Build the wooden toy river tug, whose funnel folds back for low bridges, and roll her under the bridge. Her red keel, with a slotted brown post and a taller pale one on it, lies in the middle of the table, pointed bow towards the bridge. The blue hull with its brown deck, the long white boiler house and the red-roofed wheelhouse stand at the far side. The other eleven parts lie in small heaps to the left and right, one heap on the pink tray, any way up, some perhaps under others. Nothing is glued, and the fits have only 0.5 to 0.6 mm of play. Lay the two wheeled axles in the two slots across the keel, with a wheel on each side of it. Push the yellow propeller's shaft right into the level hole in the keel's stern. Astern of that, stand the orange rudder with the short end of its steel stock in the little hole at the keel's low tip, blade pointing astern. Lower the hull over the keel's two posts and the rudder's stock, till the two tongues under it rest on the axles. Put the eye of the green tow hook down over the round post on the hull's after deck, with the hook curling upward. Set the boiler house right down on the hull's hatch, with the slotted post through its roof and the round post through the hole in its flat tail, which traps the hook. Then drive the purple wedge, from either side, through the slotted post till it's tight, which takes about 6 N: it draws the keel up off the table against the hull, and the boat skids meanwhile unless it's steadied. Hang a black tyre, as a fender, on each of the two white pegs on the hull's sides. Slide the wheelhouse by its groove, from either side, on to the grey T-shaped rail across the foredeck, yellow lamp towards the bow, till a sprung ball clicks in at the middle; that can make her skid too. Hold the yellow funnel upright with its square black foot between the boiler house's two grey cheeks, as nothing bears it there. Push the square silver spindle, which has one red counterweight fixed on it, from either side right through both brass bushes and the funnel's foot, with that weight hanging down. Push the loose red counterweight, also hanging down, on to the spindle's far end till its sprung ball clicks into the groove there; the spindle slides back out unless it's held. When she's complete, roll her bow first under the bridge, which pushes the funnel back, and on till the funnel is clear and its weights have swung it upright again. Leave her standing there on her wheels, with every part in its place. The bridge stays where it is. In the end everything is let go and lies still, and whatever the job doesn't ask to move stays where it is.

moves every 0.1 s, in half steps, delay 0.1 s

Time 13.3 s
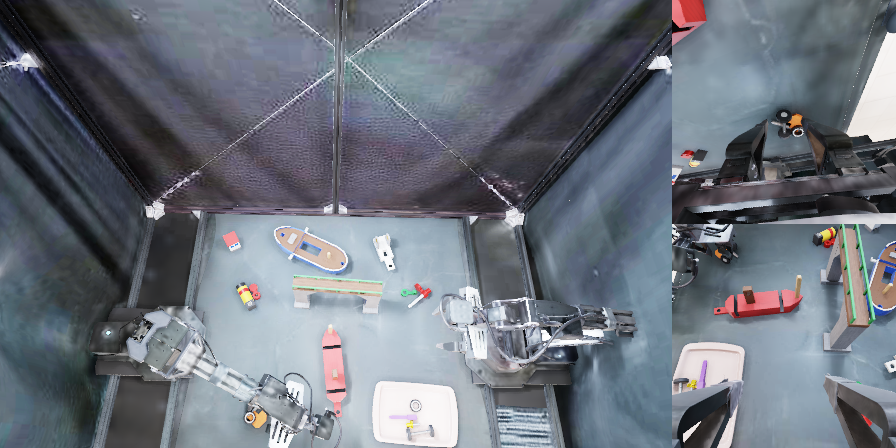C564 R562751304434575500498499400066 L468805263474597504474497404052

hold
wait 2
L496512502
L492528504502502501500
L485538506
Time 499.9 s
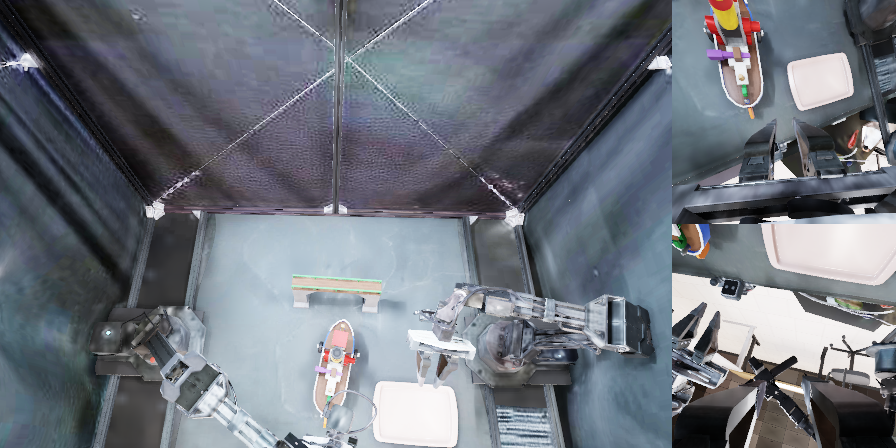C564 R556755274472562427405473513028 L512781250532586540593479470023

L501496498
L501496498
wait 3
R503496500505498504500 L480516515507496508500
R506494499510492510500 L460532530513492516500
R504492501511490514500 L449542541516490521500
R506490502515490517500 L444540544518488522500
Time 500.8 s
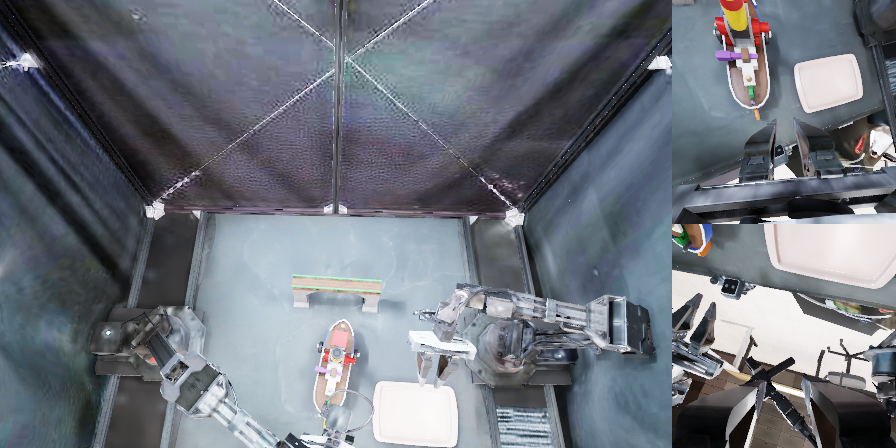C564 R556755274472564428405470510028 L509784252526586544595485472023

R505490504516490518500 L438538548520486524500
R503490503513492516500 L446530541518488519500
R505488504515492517500 L469516526510494510500
R505486504518490519500 L484504513505498504500
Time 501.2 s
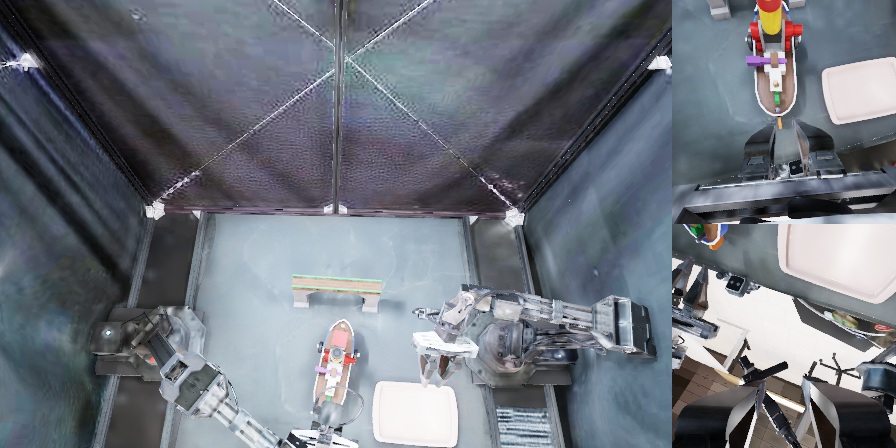C564 R557753274470566431408460501028 L500790258513583554597499478023

R506486505521486522500 L491500508
R506486505522486523500 L493500505
R505486507522486523500 L495500503
R505486507522486523500 L495500503
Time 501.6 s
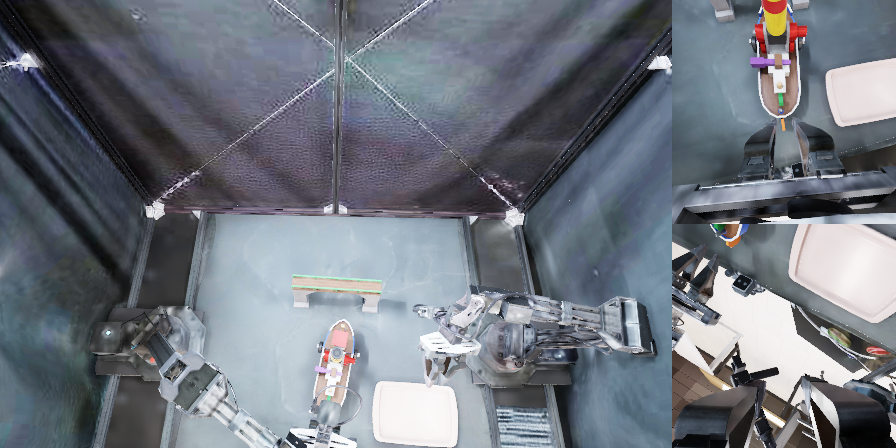C564 R558750275467570437415449488028 L499791259513583555598500478023

R502486507521486522500 L495500503
R502486507521486522500 L496500502
R502484510521486525500
R502482510521486525500
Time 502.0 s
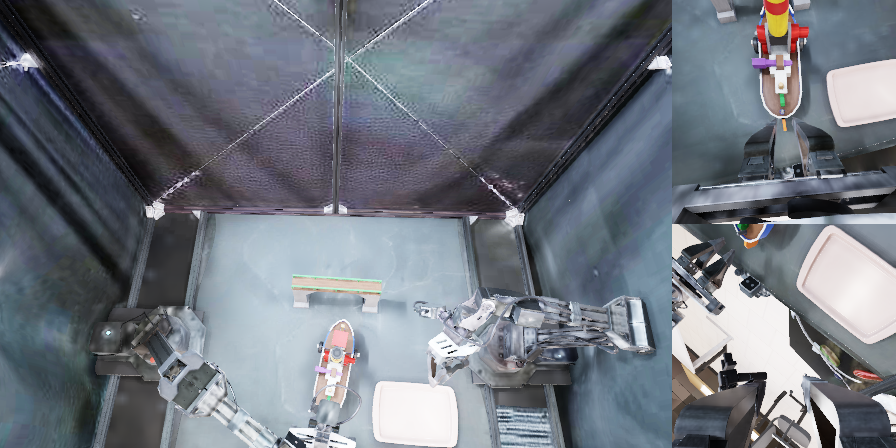C564 R559748275464573441422442475028 L499790260512582555598500478023

R502484510522488523500
R502484510521486522500
R500484510522486523500
R501484511522486523500
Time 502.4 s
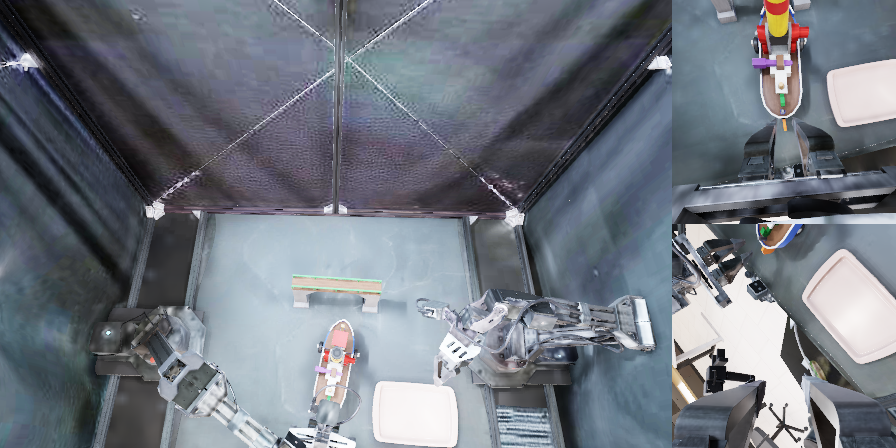C564 R560745276459574447436435459028 L499791260512582555598500478023

R501484511522486523500
R501484511522486523500
R500482513522488523500
R500482513524488522500
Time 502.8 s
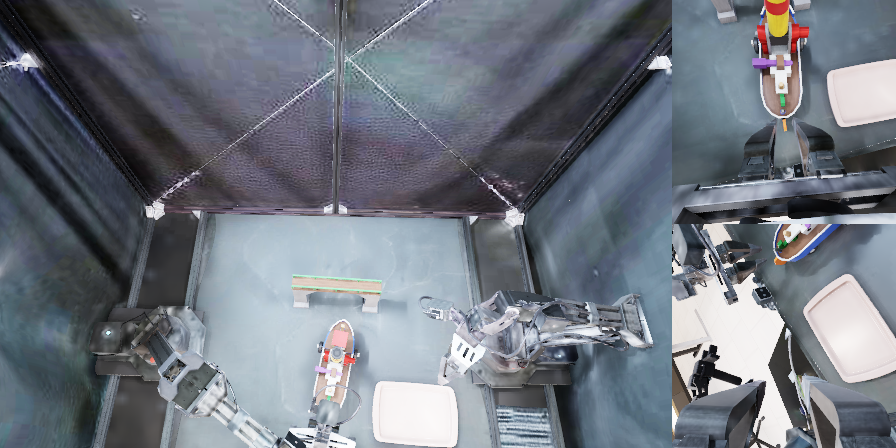C564 R561742277453575453449434445028 L499790260512582555598500478023

R501484514524486522500
R501484514524486522500
R500486516524488522500
R501486518524488522500
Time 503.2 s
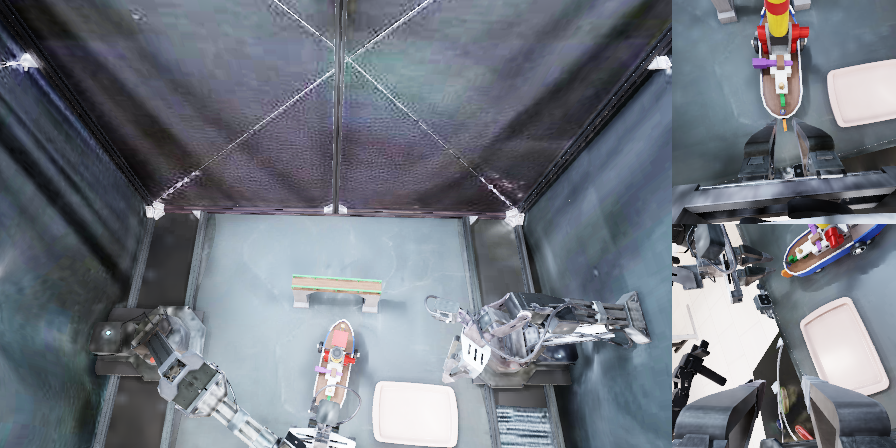C564 R562739279448575458463437432028 L498790260512582555598500478023

R501484518524488522500
R501484518524488522500
R501484518524488522500
R499484520524488522500
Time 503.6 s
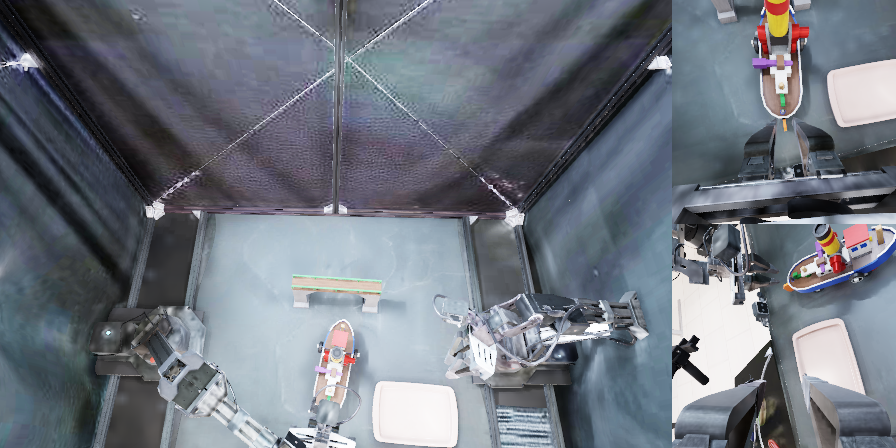C564 R563737281443574464477443421028 L498790260512582555598500478023

R500488523525490520500
R500490526528490520500
R500492528528490520500
R502494530526492519500
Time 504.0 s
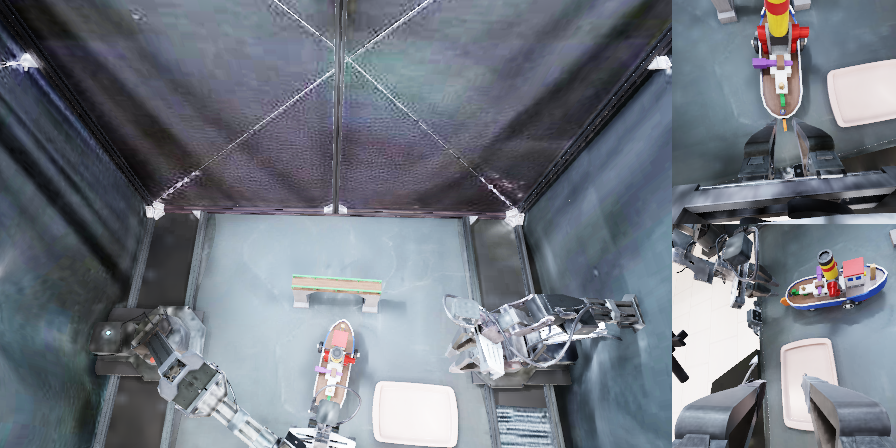C564 R564734284437571470491454412028 L498790260512582555598500478023

R502498532527494517500
R502502535529494515500
R502508545530498514500
R501510552528504513500
